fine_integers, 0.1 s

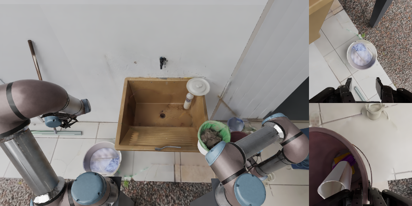R 368 -651 325, 10 -2 -99, -98 18 -10, 11. L 423 603 793, 0 0 -100, -82 57 0, 53. Camera -104 45 1856, 54 2 -84, 2 -100 -1
36763,-65089,32498,-19719,23597,-1225,1068,42312,60315,79322,14574,-27793,25,5258

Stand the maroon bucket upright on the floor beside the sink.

36664,-65587,27676,-19714,23564,-1248,5,42325,60327,79331,14572,-27790,35,5289
